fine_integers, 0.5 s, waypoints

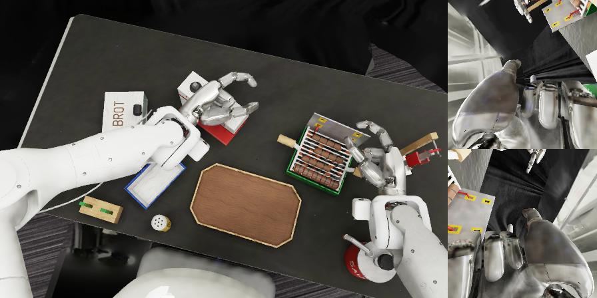R 577 -164 195, 38 92 -4, -84 37 39, 45, tips -45 -74 202, -43 -130 202, -17 -80 100, 3 -81 93, 21 -87 83. L 574 75 235, 33 -94 -9, 90 34 -28, 45, tips -38 77 200, -38 133 201, -12 80 100, 8 81 93, 26 87 83. Camera 251 30 972, 25 9 -96, 33 -95 0
57708,-16373,19530,-6622,16280,11942,4520,-4517,-7430,20177,-4258,-12976,20208,-1714,-7994,9979,307,-8127,9348,2127,-8699,8290,57404,7489,23547,8220,15930,-11260,4492,-3824,7678,19966,-3794,13270,20065,-1245,7974,10038,752,8135,9350,2556,8719,8262

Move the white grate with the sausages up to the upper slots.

56297,-23107,15362,-12080,19106,8974,4410,-4518,-7429,20177,-4258,-12977,20208,-1714,-7994,9979,307,-8127,9348,2127,-8699,8290,56784,3252,19528,13892,18029,-8698,4392,-3825,7678,19966,-3795,13271,20066,-1245,7974,10038,752,8134,9350,2556,8719,8262
